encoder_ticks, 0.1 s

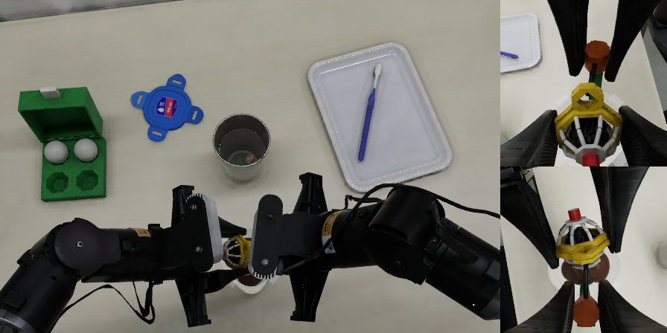R joints 45 79 -66 15 57 -37, 197 -26 240, 11 48 -87, 97 -23 0, 16. L joints -29 79 -49 -59 51 95, 204 19 219, 3 -76 -65, -100 -2 -2, 43. Camera 90 17 914, 31 -4 -95, -13 -99 0
2556,2945,1294,2221,2694,1628,16,1723,2950,1485,1378,2629,3133,43

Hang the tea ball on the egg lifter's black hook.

2556,2944,1294,2221,2694,1628,11,1709,2954,1485,1381,2612,3130,37
